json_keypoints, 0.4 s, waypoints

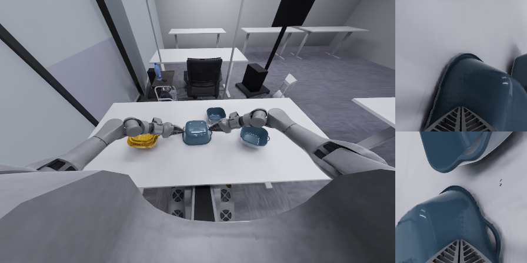R 416 -64 58, 34 66 -67, -25 -62 -74, 0. L 401 139 53, 44 -63 -64, 34 -54 77, 0. Base. Head 0 51. Camera -113 25 672, 63 0 -77, 0 -100 -1
{"right": {"points": [374.7, -143.5, 137.7, 418.5, -57.9, 65.3, 413.5, -70.3, 50.4]}, "left": {"points": [347.9, 214.7, 129.9, 404.2, 133.6, 60.8, 397.4, 144.5, 45.5]}, "base": [0.0, 0.0, 0.000], "head": [0.000, 0.883]}

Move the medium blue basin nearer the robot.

{"right": {"points": [375.9, -155.0, 137.5, 419.0, -68.5, 65.8, 414.0, -80.7, 50.8]}, "left": {"points": [346.4, 226.3, 129.8, 402.2, 144.3, 61.4, 395.6, 155.1, 46.0]}, "base": [-0.2, 0.0, 0.000], "head": [0.000, 0.881]}
